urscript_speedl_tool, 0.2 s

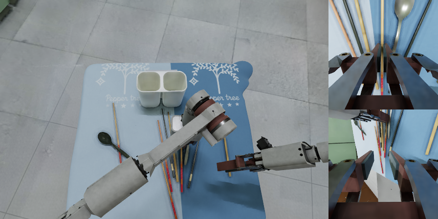R 177 589 94, -70 71 -2, 71 70 2, 29. L 75 701 183, 0 100 -1, 100 0 -2, 4. Camera 718, 3 92 40, 100 -3 0

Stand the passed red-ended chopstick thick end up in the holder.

speedl(in_tool([-0.007, -0.013, 0.011, 0.03, -0.01, -0.02]), a=5) # right
rq_move(158) # right
speedl(in_tool([-0.012, 0.000, -0.128, -0.09, -0.03, 0.00]), a=5) # left
rq_move(255) # left
